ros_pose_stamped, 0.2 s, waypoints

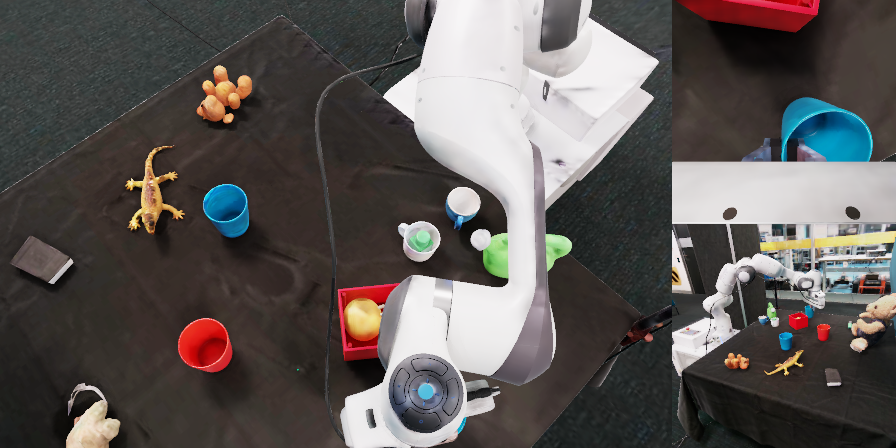R 604 337 88, -9 5 -99, -86 50 10, 4. Camera 739 318 851, -30 -33 -89, -74 67 0
pose: {position: {x: 0.6036, y: 0.3366, z: 0.0885}, orientation: {x: 0.500, y: -0.864, z: -0.044, w: 0.025}}
gripper: {position: 0.0043}

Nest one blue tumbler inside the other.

pose: {position: {x: 0.6015, y: 0.3184, z: 0.1493}, orientation: {x: 0.500, y: -0.865, z: -0.043, w: 0.026}}
gripper: {position: 0.0000}
